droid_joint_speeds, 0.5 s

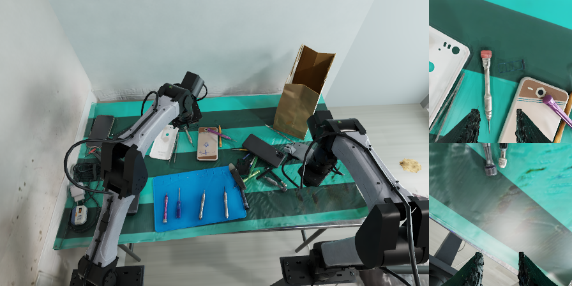R joints 2 82 68 -77 1 -40, 229 -305 132, -2 -1 -100, 66 -75 0, 29. L joints -29 139 135 -63 -11 -44, 505 69 104, 41 -1 -91, 26 -96 13, 30. Camera -109 5 864, 56 -3 -83, -6 -100 0

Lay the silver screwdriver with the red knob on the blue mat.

[-0.04, 0.00, 0.00, -0.01, 0.00, -0.06, 0.68, 0.00, 0.04, -0.04, 0.07, 0.00, -0.01, 0.68]
